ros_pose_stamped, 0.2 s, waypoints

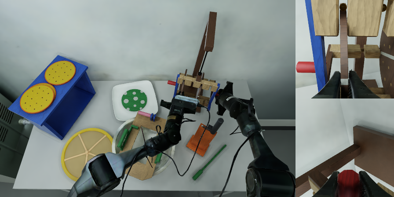R 470 -311 189, 74 3 -68, -66 22 -71, 17. L 444 -135 230, 95 -27 -17, -27 -96 -1, 6. Camera -2 -11 944, 51 2 -86, 0 -100 -2
right_pose: {position: {x: 0.4700, y: -0.3113, z: 0.1889}, orientation: {x: -0.577, y: 0.710, z: -0.240, w: 0.324}}
right_gripper: {position: 0.0170}
left_pose: {position: {x: 0.4437, y: -0.1351, z: 0.2303}, orientation: {x: 0.756, y: -0.107, z: 0.639, w: 0.087}}
left_gripper: {position: 0.0058}

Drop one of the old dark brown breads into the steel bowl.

right_pose: {position: {x: 0.4695, y: -0.3103, z: 0.1888}, orientation: {x: -0.573, y: 0.714, z: -0.238, w: 0.324}}
right_gripper: {position: 0.0000}
left_pose: {position: {x: 0.4314, y: -0.1372, z: 0.2303}, orientation: {x: 0.757, y: -0.095, z: 0.642, w: 0.075}}
left_gripper: {position: 0.0011}
